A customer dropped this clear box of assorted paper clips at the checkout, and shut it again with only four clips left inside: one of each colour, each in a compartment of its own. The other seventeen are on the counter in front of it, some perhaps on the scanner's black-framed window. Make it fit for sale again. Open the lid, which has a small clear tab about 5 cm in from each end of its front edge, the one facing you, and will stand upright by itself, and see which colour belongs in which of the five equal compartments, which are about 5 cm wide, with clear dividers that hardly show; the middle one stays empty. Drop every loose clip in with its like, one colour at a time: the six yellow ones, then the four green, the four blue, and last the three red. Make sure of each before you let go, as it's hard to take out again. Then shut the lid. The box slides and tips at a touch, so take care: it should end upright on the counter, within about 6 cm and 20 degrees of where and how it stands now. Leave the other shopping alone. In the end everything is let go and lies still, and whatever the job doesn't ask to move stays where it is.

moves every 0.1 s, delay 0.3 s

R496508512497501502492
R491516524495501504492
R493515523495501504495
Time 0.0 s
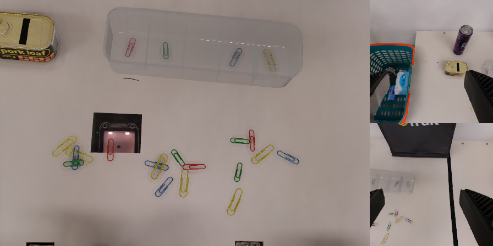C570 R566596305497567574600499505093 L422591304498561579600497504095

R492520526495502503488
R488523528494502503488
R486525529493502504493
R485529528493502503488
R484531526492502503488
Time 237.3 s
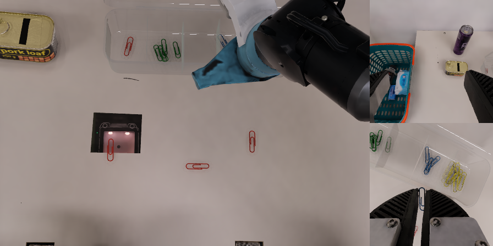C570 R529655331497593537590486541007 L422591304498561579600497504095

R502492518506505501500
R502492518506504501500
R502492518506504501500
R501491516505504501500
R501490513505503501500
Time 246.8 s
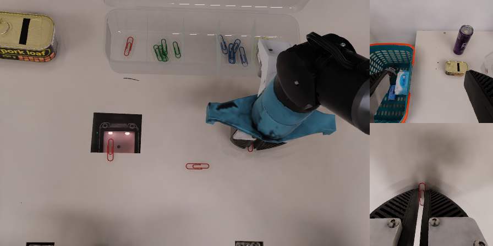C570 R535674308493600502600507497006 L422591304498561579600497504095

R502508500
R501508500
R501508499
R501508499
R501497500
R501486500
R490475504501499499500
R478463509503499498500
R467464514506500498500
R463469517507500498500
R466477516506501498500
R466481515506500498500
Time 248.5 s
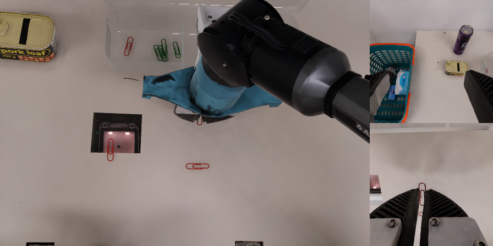C570 R513662314495599510600506500006 L422591304498561579600497504095

R467479518507501498500
R467479519507501497500
R468479518507500497500
R478482526508500497500
R488485532508501497500
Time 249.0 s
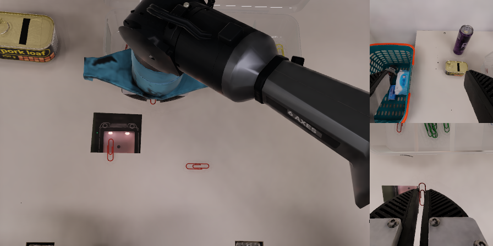C570 R497657319496598517600504501006 L422591304498561579600497504095

R495487534508501497500
R500488529507501498500
R504491525506501498500
R505493521505501498500
R505494519504501498500
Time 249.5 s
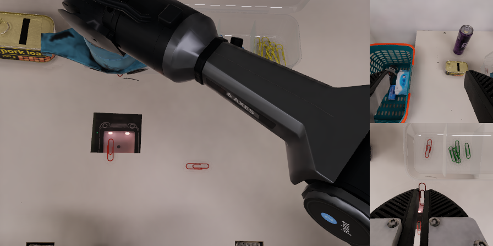C570 R487655328498597525600501502006 L422591304498561579600497504095

R504494517504500499500
R504493516504500499500
R503492516504500500500
R502492517505500500500
R501492517505500500500
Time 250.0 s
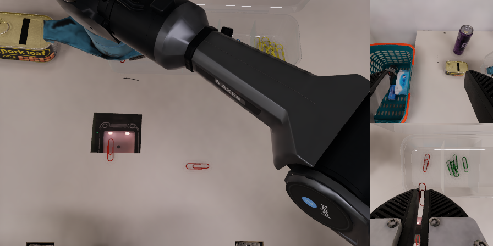C570 R488656333501596528600499501006 L422591304498561579600497504095

R501491515505500500500
R501489512504500501500
R501488510504500501500
R501488509504500501500
R500488508504500501500
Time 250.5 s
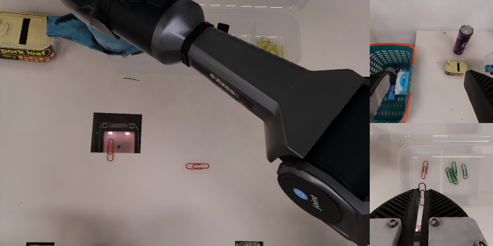C570 R488658336502596529600498501006 L422591304498561579600497504095

R501488508503500500500
R501488507
R501491504
R503496500
R503499498
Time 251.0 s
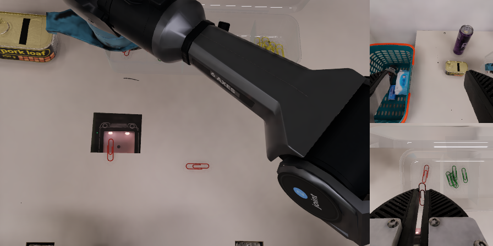C570 R488657338501595531600499502006 L422591304498561579600497504095

R502499499
hold
hold
hold
hold
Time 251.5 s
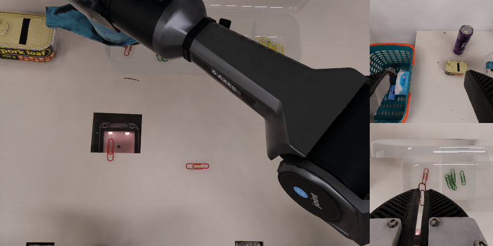C570 R488656339501595532600498501006 L422591304498561579600497504095

R500507504
R501515507
R500518507
R500522505
R500519501500499500514
R499515500499499500507
R499511500
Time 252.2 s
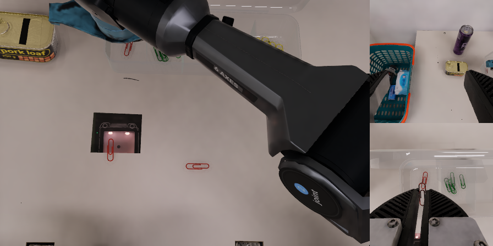C570 R489657341501595533600499501006 L422591304498561579600497504095

R499509500
R498509500
R498509499
R499508499
R500491495498500500500
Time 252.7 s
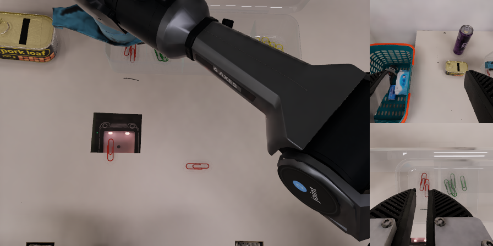C570 R489659341500595533600499502013 L422591304498561579600497504095

R500473491497500502500
R500471477495500503511
R499474464494501503511
R499482459493501503507
R497495454492500502505
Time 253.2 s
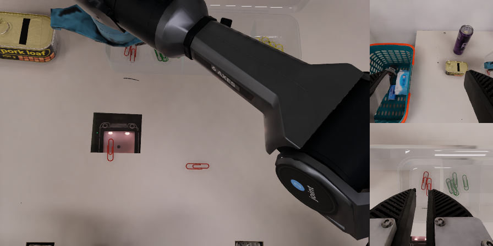C570 R489658340500595531600499502015 L422591304498561579600497504095

R496504452490501502500
R496508454490501502500
R493511455490501503500
R492512457490501503500
R490511461491501504500
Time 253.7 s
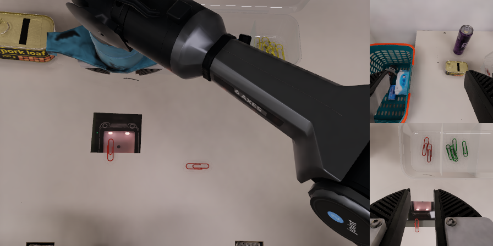C570 R489655325498598521600502503027 L422591304498561579600497504095

R491506472494501504500
R492504477495502504500
R493503480496502503500
R493503480495501503500
R494502481496501503500
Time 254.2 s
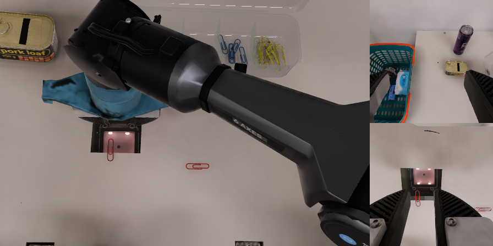C570 R488661310497600509600503502027 L422591304498561579600497504095

R494501484497501502500
R495500486497501502500
R495499488498501502500
R496499488497501502500
R495499488498501502500
